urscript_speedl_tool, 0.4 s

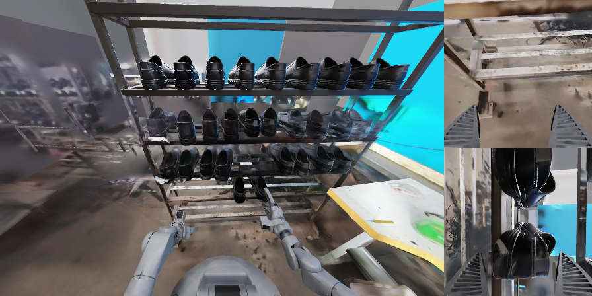R 277 711 521, -10 17 98, -1 -99 17, 119. L -209 840 393, 0 86 52, 100 1 -1, 119. Base. Camera 559, 0 54 84, 100 -1 0

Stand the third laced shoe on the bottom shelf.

speedl(in_tool([0.015, -0.006, -0.048, 0.00, 0.02, 0.01]), a=5) # right
rq_move(0) # right
speedl(in_tool([0.000, 0.000, 0.000, 0.00, 0.00, 0.00]), a=5) # left
rq_move(3) # left
set_base([0.000, 0.000, 0.000])
